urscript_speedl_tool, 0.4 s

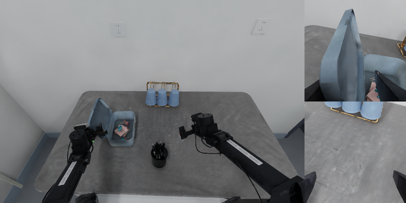R 185 673 483, -27 63 73, 94 0 35, 98. L -318 668 489, -1 29 96, 98 -16 6, 53. Camera 854, -1 71 71, 100 2 0

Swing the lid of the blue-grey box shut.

speedl(in_tool([0.000, 0.000, 0.000, 0.00, 0.00, 0.00]), a=5) # right
rq_move(0) # right
speedl(in_tool([-0.036, 0.187, -0.002, -0.05, -0.08, 1.22]), a=5) # left
rq_move(117) # left
